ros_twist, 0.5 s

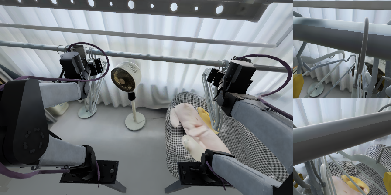R 334 -348 243, 82 -52 -25, -53 -84 2, 94. L 424 316 243, 96 26 -13, 26 -97 1, 94. Camera -86 15 564, 66 0 -75, 2 -100 2

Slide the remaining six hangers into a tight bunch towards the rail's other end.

right_twist: {linear: {x: -0.015, y: -0.125, z: -0.001}, angular: {x: 0.01, y: 0.00, z: 0.08}}
right_gripper: {position: 0.094}
left_twist: {linear: {x: 0.019, y: 0.121, z: 0.000}, angular: {x: -0.03, y: 0.10, z: 0.00}}
left_gripper: {position: 0.094}
